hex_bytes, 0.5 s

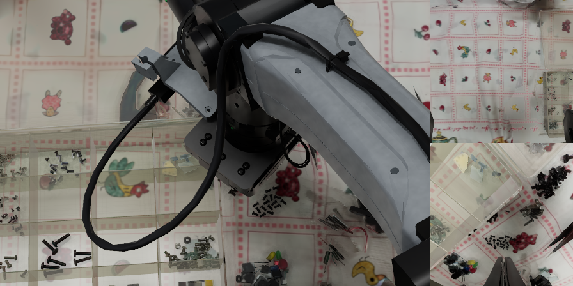R 30 751 262, 1 100 -1, 64 1 77, 3. L -340 531 248, -3 89 45, 100 2 4, 98. Camera 825, 0 94 35, 100 0 0

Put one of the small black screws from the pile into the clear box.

9B26E47318128095BBFE2800800800800800800000
